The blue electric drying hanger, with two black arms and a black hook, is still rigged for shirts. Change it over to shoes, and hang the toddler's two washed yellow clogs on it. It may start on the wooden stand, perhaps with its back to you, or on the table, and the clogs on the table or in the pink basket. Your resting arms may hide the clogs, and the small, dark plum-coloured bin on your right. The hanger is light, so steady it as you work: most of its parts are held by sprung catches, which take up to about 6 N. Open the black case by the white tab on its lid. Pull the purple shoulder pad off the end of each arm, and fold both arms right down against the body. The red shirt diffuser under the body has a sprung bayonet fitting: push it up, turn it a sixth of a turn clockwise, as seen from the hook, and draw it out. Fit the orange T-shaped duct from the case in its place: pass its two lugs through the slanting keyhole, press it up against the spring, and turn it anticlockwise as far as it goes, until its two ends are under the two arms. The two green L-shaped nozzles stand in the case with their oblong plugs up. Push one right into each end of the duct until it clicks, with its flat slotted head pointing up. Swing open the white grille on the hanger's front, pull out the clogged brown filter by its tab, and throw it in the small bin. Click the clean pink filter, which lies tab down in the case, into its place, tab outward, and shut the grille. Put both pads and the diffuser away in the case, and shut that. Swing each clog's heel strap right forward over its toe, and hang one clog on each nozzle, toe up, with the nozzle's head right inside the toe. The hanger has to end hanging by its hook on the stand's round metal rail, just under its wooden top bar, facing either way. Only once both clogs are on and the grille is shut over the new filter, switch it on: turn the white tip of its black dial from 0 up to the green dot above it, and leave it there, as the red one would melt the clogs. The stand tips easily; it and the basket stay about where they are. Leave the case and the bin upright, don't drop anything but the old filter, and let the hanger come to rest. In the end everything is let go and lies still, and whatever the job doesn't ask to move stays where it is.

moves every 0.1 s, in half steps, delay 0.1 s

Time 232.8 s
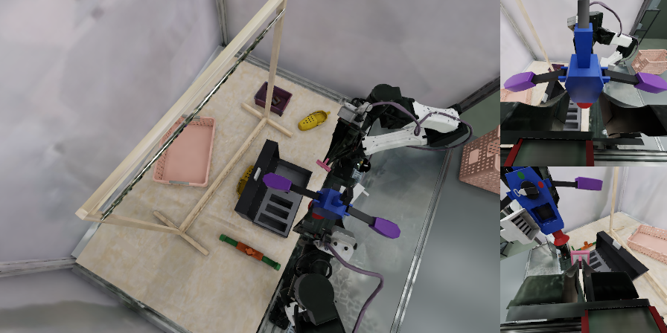C572 R549661308434495425426520564006 L540648274539508592592500461062

R518392437489452557495
R513416432491466544495
R500434432493480535495
R495454443494492524495
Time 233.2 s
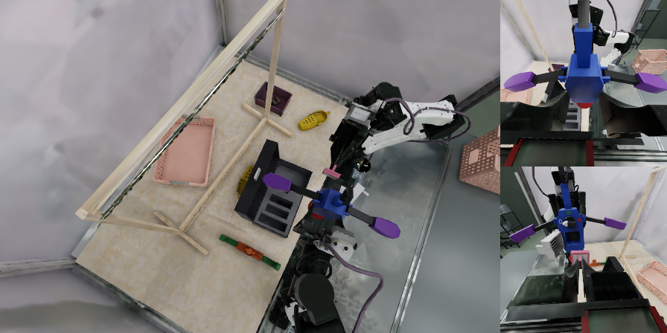C572 R550651299453482414412508546006 L540648274539508592592500461062

R486458462493506521495
R485456490495514518495
R489454505495516518495
R496454509495512518495
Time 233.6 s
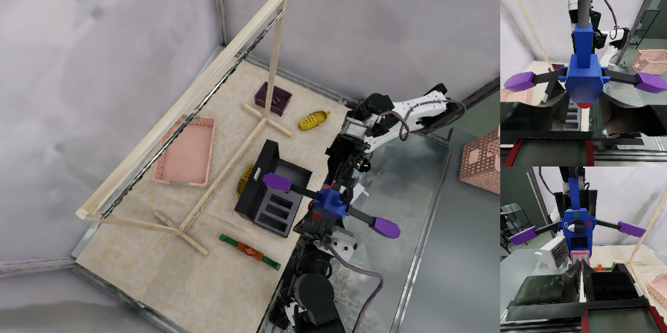C572 R548652291458481411409506541006 L540648274539508592592500461062

R498460509494510514495
R502466508495508512495
R504468507495506512495
R504470507495506512495
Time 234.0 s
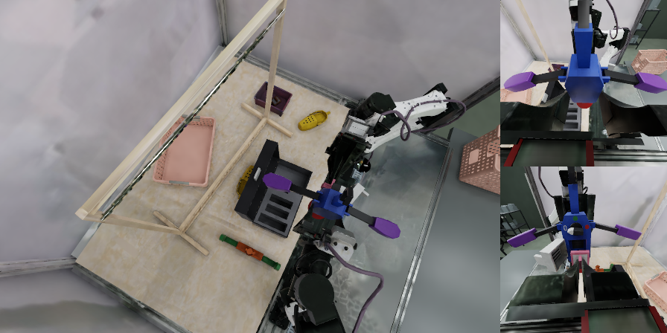C572 R547651291457480412410505543006 L540648274539508592592500461062

R504470507495506512495
R504470507495506512495
R504472507494506510495
R504472507496506509495
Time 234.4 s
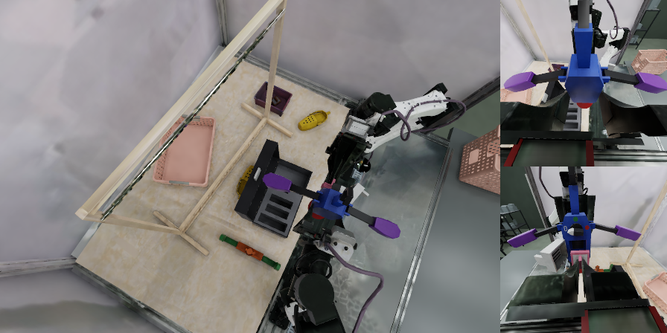C572 R547650291457479412410504543006 L540648274539508592592500461062

R504472507496506509495
R504472507496506509495
R504472507496506509495
R504472507496506509495
R504472507496506509495
R504474507496504509495
R505476505496504509495
R503484503498502507495
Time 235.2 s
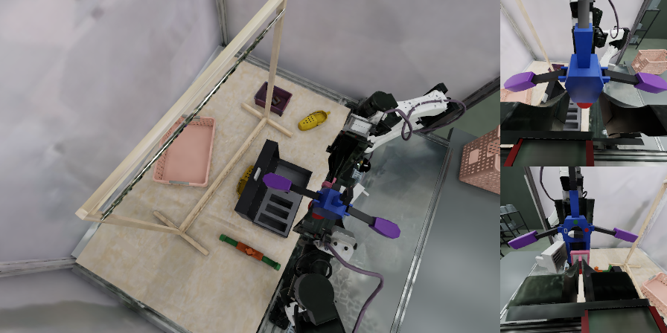C572 R548648292456477413410503544006 L540648274539508592592500461062

R502490501
R500492500
R500492500
R500492500
R500492500
R500492500
R500492500
R500494500
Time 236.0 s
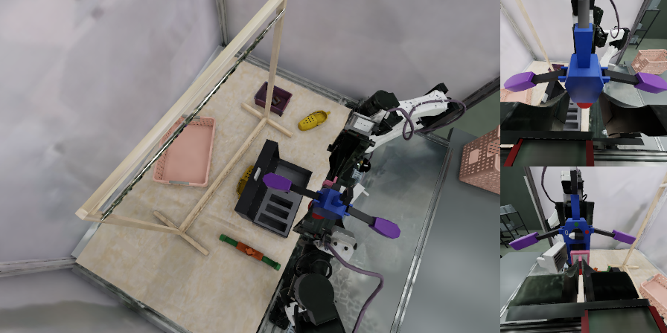C572 R548647292456477413411502545006 L540648274539508592592500461062

hold
hold
hold
hold
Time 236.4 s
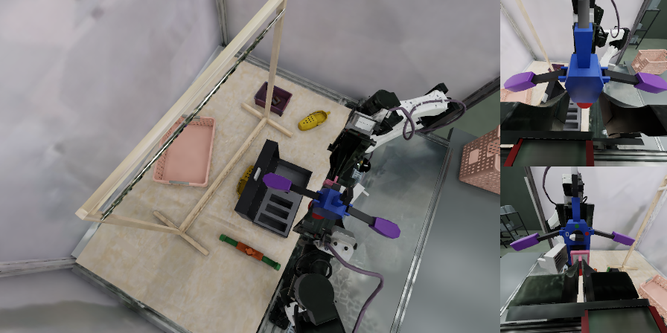C572 R548647292456476413411501545006 L540648274539508592592499461062

R499498496
R498496492500502500495
R496494486
R493496483498502501495
R491502484
R488506487499504498495
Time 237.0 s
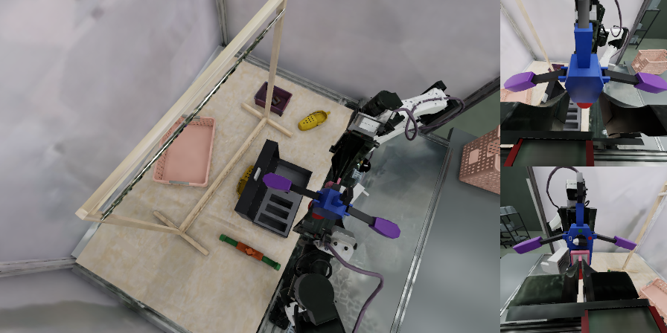C572 R548645290457474413410500544006 L540648274539508592592499461062

R491506488
R492504494
R493504498
R494504500
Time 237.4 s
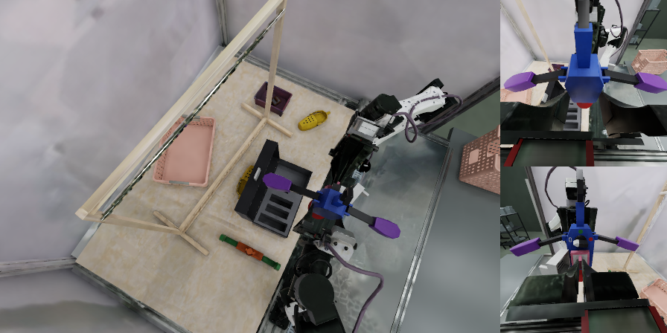C572 R548645288456474414411500546006 L540648274539508592592499461062

R496504499
R498508499
R498514499501498496495
R498514499
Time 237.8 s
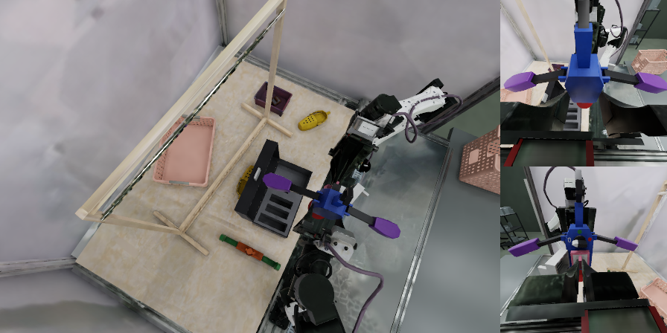C572 R548645288456474414411500546006 L540648274539508592592499461062

R499514498
R499514496
R501514496
R499516496
R499516498
R498516499
R499514498
R499516496
R501516496
R499516496
R499516498
R499516498
R498516499
R499516496
R499516496
R501516496
R499516498
R499516498
R499516498
R499516496
R499516496
R499516498
R498516499
R499516498
R500514500505502495495
R501512504507508494495
R499512504507508494495
R501510504505506495495
R501510504503504495495
R499512502502502493495
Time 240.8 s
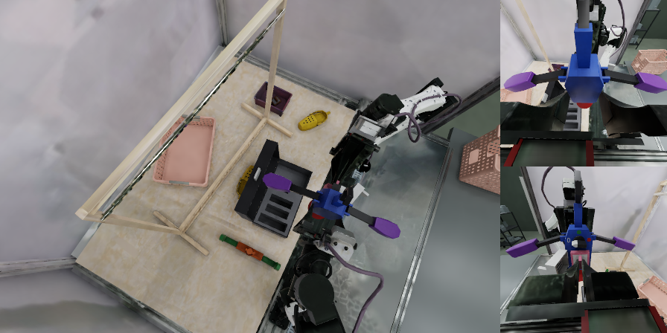C572 R547645289453475416413499549006 L540648274539508592592499461062

R500516500504500493495
R499520498504498491495
R499520498504498493495
R499518498502498493495
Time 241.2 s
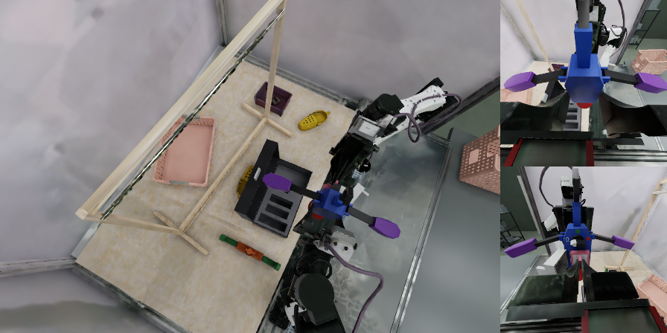C572 R547645289452475416413499549006 L540648274539508592592499461062

R499518498502498493495
R499518498502498493495
R499518498502498493495
R499518498502498493495
R499516498502498493495
R501516498502498493495
R501516498502498493495
R501514498503498495495
R501514498
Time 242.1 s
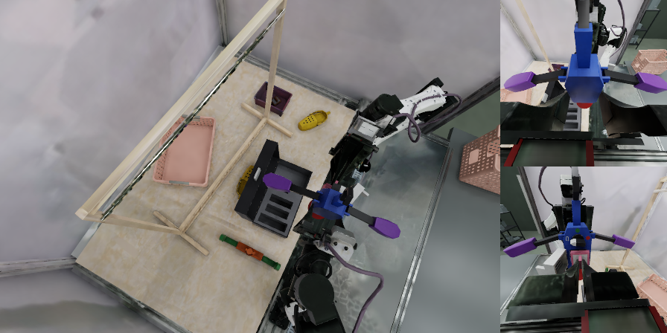C572 R547646289452476416413500549006 L540648274539508592592499461062

R501512498
R501512498
R499510498
R499510498
R499510498
R499510498
R500510500
R500510500
R501510498
